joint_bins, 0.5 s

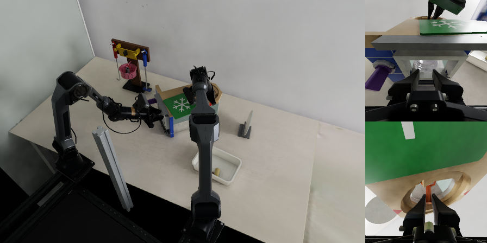R joints 26 128 -121 -17 62 -105, 525 -111 156, 49 -7 -87, 62 73 29, 13. L joints -15 109 -35 30 -45 -12, 369 71 92, 65 -63 -43, -70 -72 -1, 29. Camera -352 -370 993, 60 27 -75, 41 -91 0

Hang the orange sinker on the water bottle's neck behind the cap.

133 125 131 132 131 132 0 128 128 128 128 128 128 78
